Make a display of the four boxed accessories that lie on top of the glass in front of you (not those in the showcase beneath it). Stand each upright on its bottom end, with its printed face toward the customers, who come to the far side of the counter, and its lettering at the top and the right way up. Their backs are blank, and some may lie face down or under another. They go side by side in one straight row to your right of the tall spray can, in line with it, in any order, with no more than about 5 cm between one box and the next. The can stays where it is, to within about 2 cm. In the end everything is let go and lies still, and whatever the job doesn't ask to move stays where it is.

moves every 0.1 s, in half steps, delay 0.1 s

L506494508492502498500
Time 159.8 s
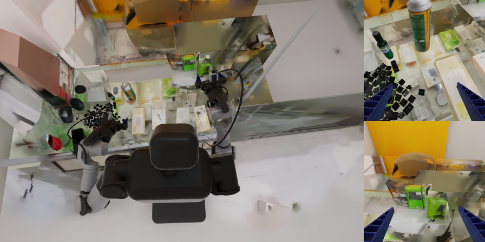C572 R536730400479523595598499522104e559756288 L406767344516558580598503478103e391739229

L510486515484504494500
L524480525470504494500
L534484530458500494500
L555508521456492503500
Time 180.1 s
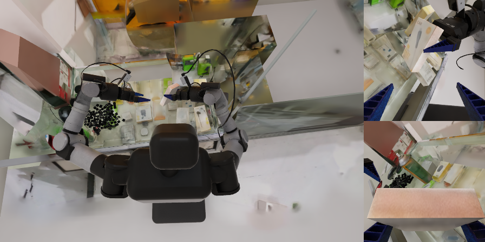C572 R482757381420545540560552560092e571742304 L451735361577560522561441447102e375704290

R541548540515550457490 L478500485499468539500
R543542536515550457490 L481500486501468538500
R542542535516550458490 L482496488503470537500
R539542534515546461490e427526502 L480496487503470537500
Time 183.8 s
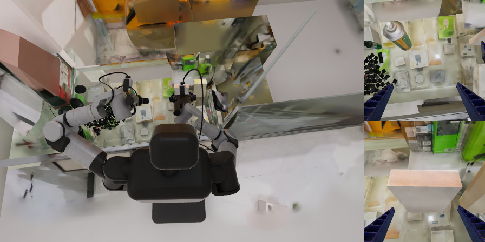C572 R501777385488564576599505511102e560748302 L437735356498587550600500504102e380683299

R518512392457494511500
R517514384451504501500
R498504384455514489500
R492492390461524480500
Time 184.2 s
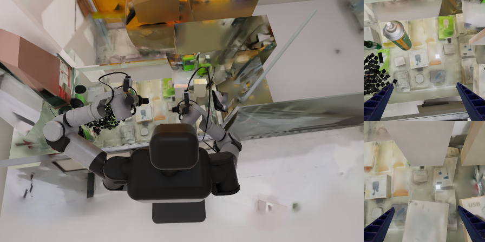C572 R505781361489586550599510504102e564743305 L437735356498587550600500504102e380683299

R488490420473514482500e517354628
R512494446482514476500e506372597
R510494482495504484500
R503498498
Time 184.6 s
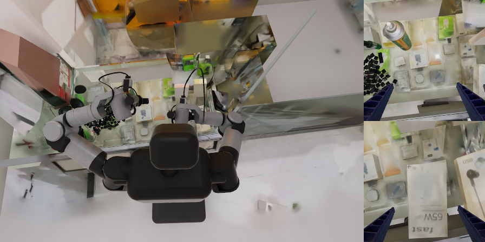C572 R502779349502592538600500495102e563726320 L437735356498587550600500504102e380683299

R504502499
R504502499
R504502499
hold
hold
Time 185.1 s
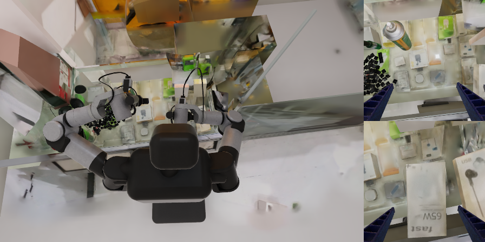C572 R503779349502593538600500495102e563726321 L437735356498587550600500504102e380683299

hold
R501510502
R501520504501500502500
R501538509503502501500
R502552513e512486504
R501558509e510480508
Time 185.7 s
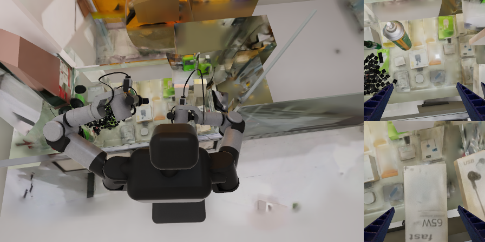C572 R503786350502592538600500494102e564726320 L437735356498587550600500504102e380683299

R505552516
R502550511
R501548509
R498536504
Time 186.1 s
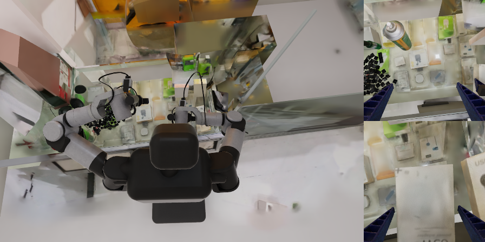C572 R504796353503592539600500494102e565726320 L437735356498587550600500504102e380683299

R498524504
R497512502501500502460e501492504
R497504499501500502460e502490506
R498498501500500500471
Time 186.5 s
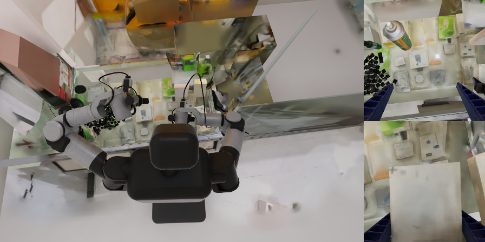C572 R504800353503592539600500494084e565727320 L437735356498587550600500504102e380683299

R497498499500500500477
R498498501501500502477
R497498502501500502477
hold
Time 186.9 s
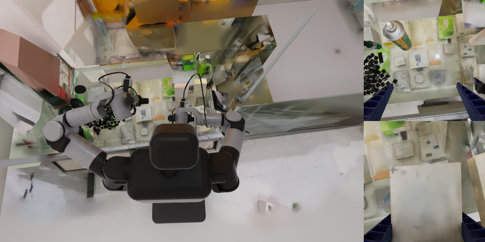C572 R504800353503592539600500494084e565726320 L437735356498587550600500504102e380683299

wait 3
R500492500 L504504502504504499500
R500482500 L511506505508508497500
R501460502498500501490 L520516506516518495500
R501442504497500502490 L528520513523524492500
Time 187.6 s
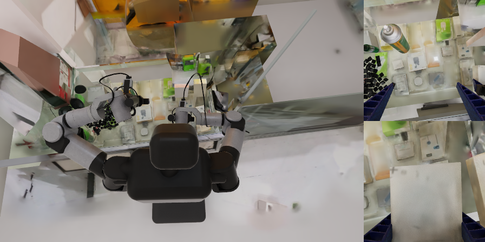C572 R504796353502592538600500493084e566723321 L440735359504583556600497497102e378684296

R502418513486504514490 L537530512529532490500
R503404519476508525490e541438511 L543536515536536489500
R504386538463516534490e540430510 L549544513541540490500
R503378541449518539490 L554548512544542490500
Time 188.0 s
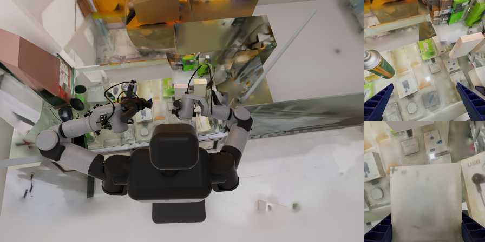C572 R504778354489598518598514488084e570714323 L449740365527562574595495470102e372689287

R500380550447526540490 L557544499543540493500
R495392547447526535490 L558536490546538496500
R467422541454528535490 L571520473549538501500
R444446539464532536490 L573512462553536508500e506614458
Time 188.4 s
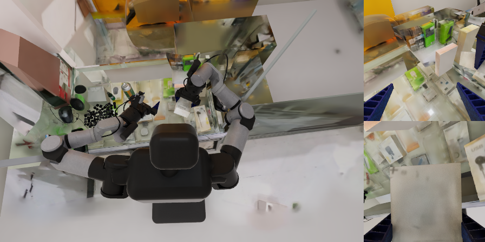C572 R500756363462592487587531462084e567706327 L462744364550532580583509444102e370704279

R431474529470530534490e460496512 L572504457552530509500e517618453
R425488528475528531490e465504509 L563498461549524509500
R447500518482520519490 L545498473535516506500
R464498511487512513490 L525504483521508503500
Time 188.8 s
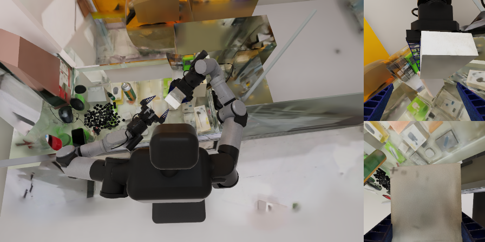C572 R487753368441578480571538441084e559706329 L476743356565508576569536437102e373722272

R483496507496506508490 L510500493511502502500
R494498502
hold
hold
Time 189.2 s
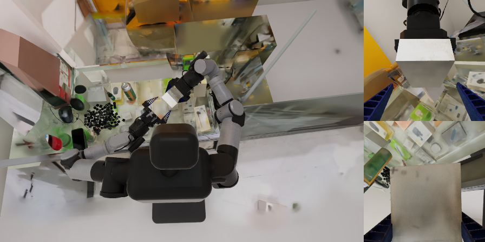C572 R485753369438576480568539438084e557707329 L477743356566505575568540438102e375727270

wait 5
L507502507
L514504514
L525504531502500499500
L535504542
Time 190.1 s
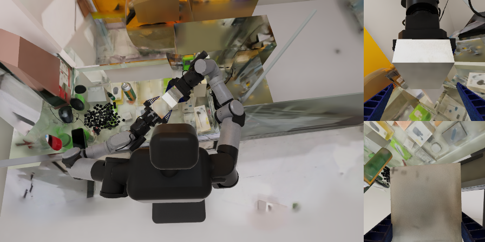C572 R485752369438576480568539438084e557707329 L480744358566504575568539438102e377729273

L536502543
L535500542e531522544
L524500532e524518530
L514500522
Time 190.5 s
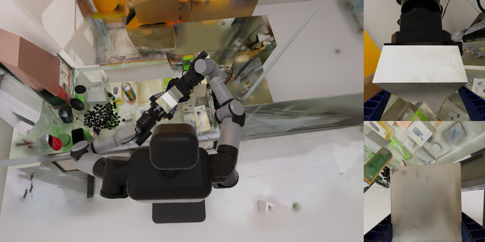C572 R485752369438576480568539438084e557707329 L487744366566504575568539438102e382733281

L506500513502500499460
L502500506502500499460
L499500503500498500471
L500500500500498500477
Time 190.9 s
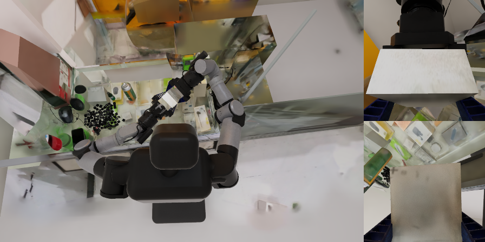C572 R485753369438576480568539438084e557707329 L488744367566504575568540439083e384734282

L498500501500500500477
L499500503500500500477
hold
hold
